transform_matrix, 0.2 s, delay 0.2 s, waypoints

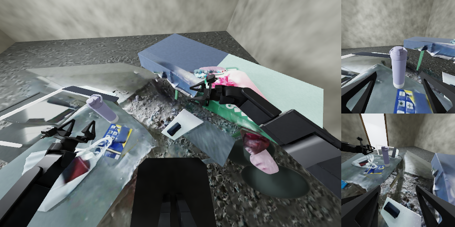R 547 -86 418, 26 94 -24, 96 -26 0, 79. L 419 446 361, 99 -8 -7, -8 -100 -1, 98. Base. Camera 218 26 790, 50 -2 -87, -1 -100 1
right matrix: 0.061 0.965 0.257 0.547 0.236 -0.264 0.935 -0.086 0.970 0.004 -0.244 0.418; gripper: 0.079
left matrix: 0.072 -0.081 0.994 0.419 -0.015 -0.997 -0.080 0.446 0.997 -0.009 -0.073 0.361; gripper: 0.098
base: 0.000 0.000 0.000

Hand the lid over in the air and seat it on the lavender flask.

right matrix: 0.060 0.966 0.253 0.547 0.239 -0.260 0.936 -0.086 0.969 0.004 -0.246 0.418; gripper: 0.080
left matrix: 0.069 -0.072 0.995 0.419 -0.006 -0.997 -0.072 0.446 0.998 -0.001 -0.070 0.363; gripper: 0.100
